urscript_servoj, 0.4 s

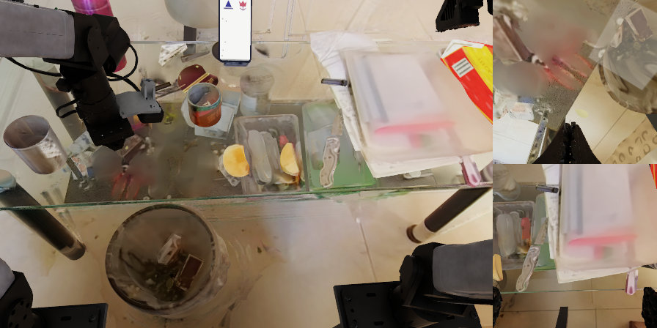R joints -14 77 99 -84 -5 -12, 275 -331 307, 48 -3 -88, -3 -100 1, 94. L joints -15 109 70 -51 -1 48, 324 190 13, 0 0 -100, -90 -43 -1, 3. Camera -82 0 558, 54 -8 -84, -8 -100 5
servoj([-0.2497, 1.3395, 1.7292, -1.4641, -0.0929, -0.2024]) # right
rq_move(0) # right
servoj([-0.2704, 1.9061, 1.2282, -0.8841, -0.0100, 0.8420]) # left
rq_move(246) # left

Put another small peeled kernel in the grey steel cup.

servoj([-0.2527, 1.8213, 1.3896, -1.1396, -0.0043, 0.7720]) # left
rq_move(255) # left
